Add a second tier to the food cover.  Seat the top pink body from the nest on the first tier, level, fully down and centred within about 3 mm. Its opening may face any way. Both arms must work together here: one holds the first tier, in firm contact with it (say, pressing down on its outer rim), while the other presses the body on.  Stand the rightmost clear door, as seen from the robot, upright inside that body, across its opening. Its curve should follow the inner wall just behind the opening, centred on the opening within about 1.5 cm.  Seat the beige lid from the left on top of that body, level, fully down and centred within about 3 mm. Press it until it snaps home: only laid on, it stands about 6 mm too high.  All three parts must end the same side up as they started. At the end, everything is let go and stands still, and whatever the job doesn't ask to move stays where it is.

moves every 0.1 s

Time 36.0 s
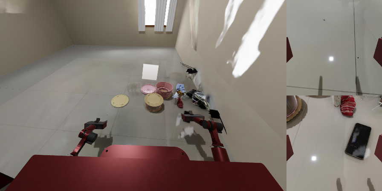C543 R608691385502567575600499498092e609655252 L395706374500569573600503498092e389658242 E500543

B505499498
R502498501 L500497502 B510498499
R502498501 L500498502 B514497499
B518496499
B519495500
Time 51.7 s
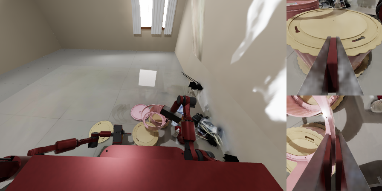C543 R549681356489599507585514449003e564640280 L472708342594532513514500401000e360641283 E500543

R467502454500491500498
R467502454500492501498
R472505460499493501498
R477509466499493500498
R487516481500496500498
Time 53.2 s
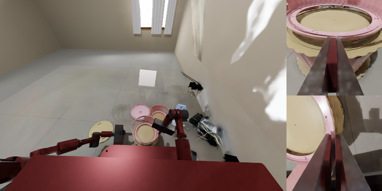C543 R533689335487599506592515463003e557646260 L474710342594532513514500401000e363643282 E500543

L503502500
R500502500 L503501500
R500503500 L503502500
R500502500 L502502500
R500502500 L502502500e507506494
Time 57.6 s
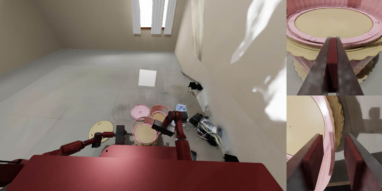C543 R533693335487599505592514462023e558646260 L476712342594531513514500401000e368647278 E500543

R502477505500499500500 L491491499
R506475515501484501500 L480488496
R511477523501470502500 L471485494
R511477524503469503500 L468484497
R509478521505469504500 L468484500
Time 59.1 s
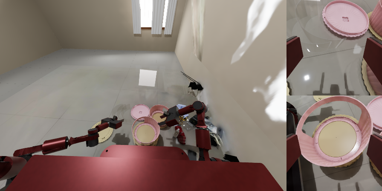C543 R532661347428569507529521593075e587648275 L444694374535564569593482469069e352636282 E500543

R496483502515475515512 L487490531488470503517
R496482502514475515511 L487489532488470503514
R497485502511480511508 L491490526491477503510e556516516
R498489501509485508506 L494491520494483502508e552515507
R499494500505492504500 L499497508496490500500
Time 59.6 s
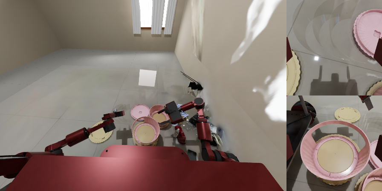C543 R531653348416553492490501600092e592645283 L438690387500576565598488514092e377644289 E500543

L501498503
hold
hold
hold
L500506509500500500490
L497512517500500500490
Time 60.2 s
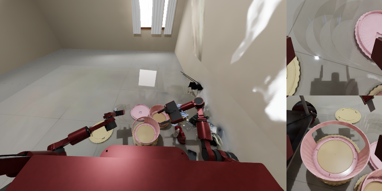C543 R531653348416553491490500599092e592644283 L437692390499577564598488515085e380643291 E500543

L494518527500500500477
L494524534500500500479e516498509
L494524537501500500474e519497511
L495524536501500499478
L495523533500500500477
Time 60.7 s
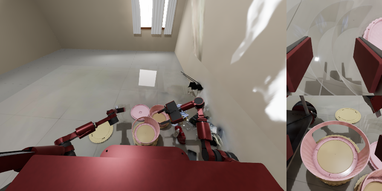C543 R531653348416553491490500599092e592644283 L434705408499577564598488515039e387641297 E500543

L496523529500500500481
L498523517500500499495
L500523506
L501512502
L501502501
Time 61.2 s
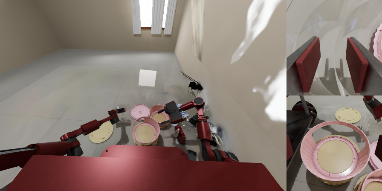C543 R531653348416553491490500599092e592644283 L433715414499577564598488516028e393638302 E500543

hold
hold
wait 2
L501505501
L502510502500501500500
L502511503
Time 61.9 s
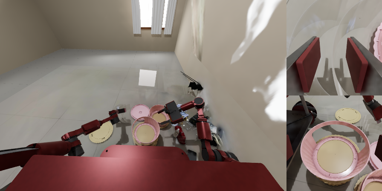C543 R531653348416553491490500599092e592644283 L434718414500577564598487515028e395638302 E500543

L502511504501501500500
L502509503
L502506502
L501503501500501500492
L501501501500501500492
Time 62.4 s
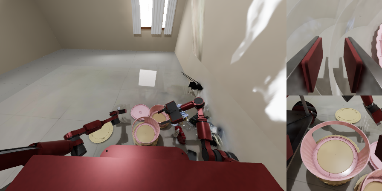C543 R531653348416553491490500599092e592644283 L435721415501576565598487514022e398637303 E500543

hold
hold
hold
hold
L500500500500500500479
L499500500500500500479
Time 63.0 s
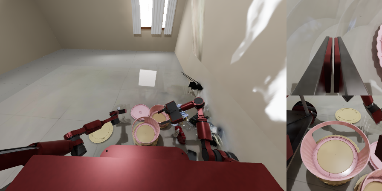C543 R531653348416553491490500599092e592644283 L435721416501576565598487514002e398637303 E500543

hold
hold
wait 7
L501487500
L500474500
L499459500
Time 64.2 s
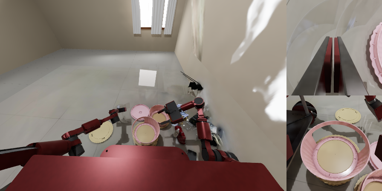C543 R531653348416553491490500599092e592644283 L435715416501576565598487513002e395637303 E500543

L499448500
L501446497
L502446495
L510449486500502500499e492500498
L516453478500504500500e495503495
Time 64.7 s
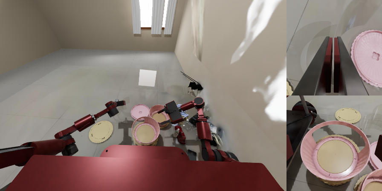C543 R531653348416553491490500599092e592644283 L438684411503576565599487511002e386635304 E500543

L518456474500504500500
L520455473500505500500
L521462471500505500500
L521470470500505500500
L522479469500504499500
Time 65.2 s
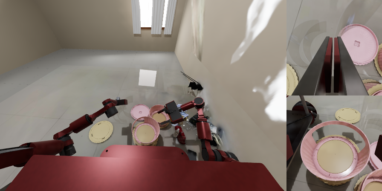C543 R531653348416553491490500599092e592644283 L449664395508576564599488502002e385636303 E500543

L523488467500504499500e517515486
L524496466500504500500e522520480
L526501465500503500500
L526502464500504500500
L526502464499504500500
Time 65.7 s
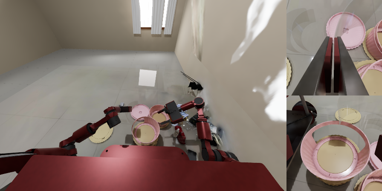C543 R531653348416553491490500599092e592644283 L462662376513577563599488494002e393644294 E500543

L525503465499503500500e529520471
L526502464500504499500e534523464
L526503463500504499500
L526503464500504500500
L520502471e529513468
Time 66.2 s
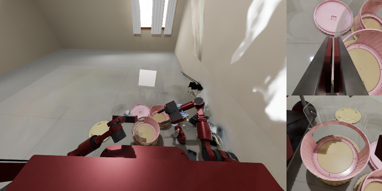C543 R531653348416553491490500599092e592644283 L474663357518576562598489486002e405652281 E500543

L515501478500502499500e531513465
L510502487
L502501497
hold
hold
L501505504499502499500
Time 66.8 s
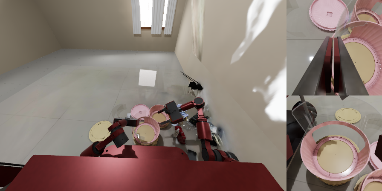C543 R531653348416553491490500599092e592644283 L478664352520577561598487484002e411655272 E500543

L502509508498504497500
L501515506499503497500e499504488
L501521503e504507479
L500527500
L500527500
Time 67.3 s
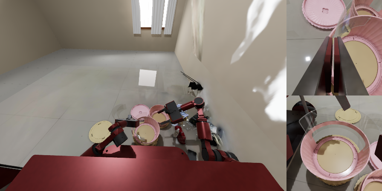C543 R531653348416553491490500599092e592644283 L479674355525577559597484480002e409657266 E500543

L499525500
L499523500e500504485
L499520499e502503486
L500517499
L500509500
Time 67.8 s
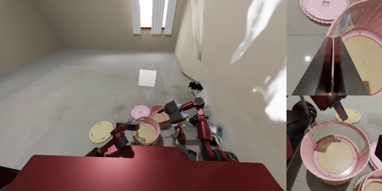C543 R531653348416553491490500599092e592644283 L478685354525577559597484480002e407658261 E500543

L500502500
hold
hold
L499504500
L499508500
L499505500
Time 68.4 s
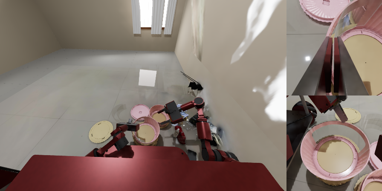C543 R531653348416553491490500599092e592644283 L478686354525577559597484480002e407658260 E500543

L499502500e504501496
L500501500500500500514e504501497
L501500500500500500508
hold
hold
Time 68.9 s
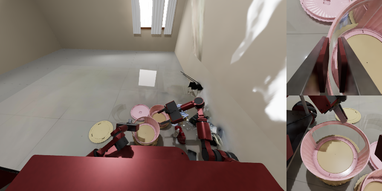C543 R531653348416553491490500599092e592644283 L478687354525577559597484481009e407658259 E500543

hold
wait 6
L494490500
L489480500
L472490497498496495500
L457502492496492490500e476505473
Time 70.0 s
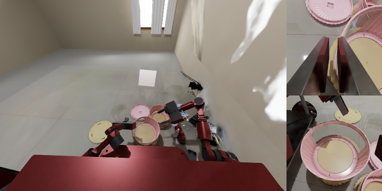C543 R531653348416553491490500599092e592644283 L469682354526577559596478485009e402659257 E500543

L448510489496491488500e470505464
L445514487496490487500
L442515487495490488500
L443515487495490488500
L444517487495490488500
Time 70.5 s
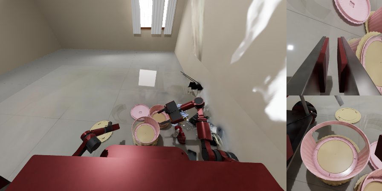C543 R531653348416553491490500599092e592644283 L439689349533575557589455506009e382658239 E500543

L445518487495490488500
L445520488496491488500
L445522488496491489500
L447524488496491489500e465483476
L448526489496491489500
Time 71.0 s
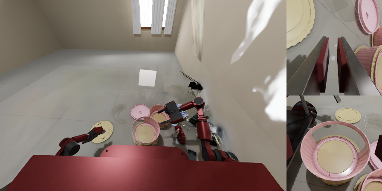C543 R531653348416553491490500599092e592644283 L410700344540571558574438526009e360650226 E500543

L447528489495491489506
L448527490496491489506
L447527489496491489500
L448528489496491489500
L447528490496491490505
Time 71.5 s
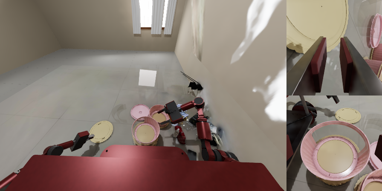C543 R531653348416553491490500599092e592644283 L382715340544567560554427542016e339636224 E500543

L450525490496492490505
L469514494497495494500
L472516496497494493500e512511499
L467524495497493492500e526523498
L479525499499495494500
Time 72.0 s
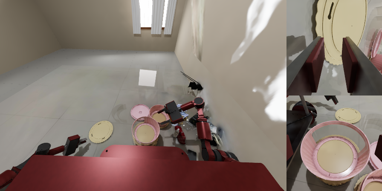C543 R531653348416553491490500599092e592644283 L363727336546565560540424551019e336634227 E500543

L495526500
L501515501
L501503501
hold
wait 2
L504507505
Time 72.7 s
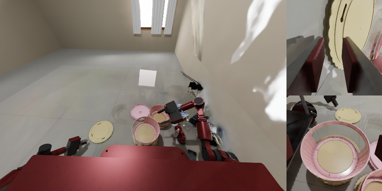C543 R531653348416553491490500599092e592644283 L362733337546564561539423551019e342639230 E500543

L507514509
L508514510
L509514510
L507510509
L504505507
